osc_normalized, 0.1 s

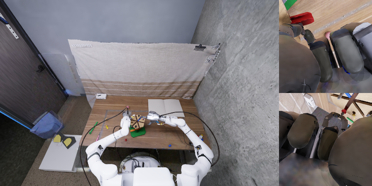R 528 -11 270, 14 51 -85, -54 -68 -49, 92, tips -25 -114 238, -28 -220 239, 4 -138 136, 28 -137 128, 36 -151 114. L 589 153 198, -1 3 -100, 94 33 0, 5, tips -48 160 215, -47 172 217, -24 140 124, -1 144 121, 16 150 113. Camera -42 73 1317, 67 -2 -74, -2 -100 1

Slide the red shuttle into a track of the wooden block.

[0.000, 0.000, 0.000, 0.000, 0.000, 0.000, -1.00, 0.000, 0.000, 0.000, 0.000, 0.000, 0.000, 0.000, 0.000, 0.000, 0.000, 0.000, 0.000, 0.000, 0.000, 0.000, -0.012, -0.036, 0.002, 0.008, 0.011, 0.003, 1.00, 0.000, 0.000, 0.000, 0.000, 0.000, 0.000, 0.000, 0.000, 0.000, 0.000, 0.000, 0.000, 0.000, 0.000, 0.000]
